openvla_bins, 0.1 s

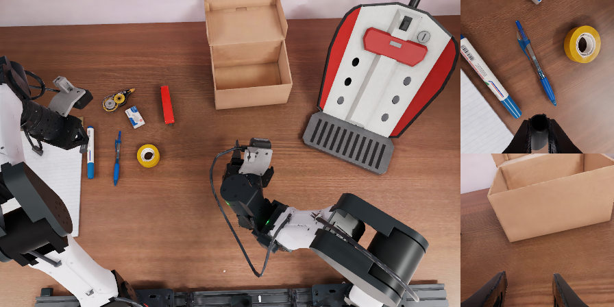R 32 -16 874, -6 -79 61, 98 8 20, 33. L -326 -31 843, 32 27 91, 89 26 -39, 12. Camera 913, 0 -35 -94

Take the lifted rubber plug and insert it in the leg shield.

117 131 126 132 125 126 93 137 126 128 128 133 125 14
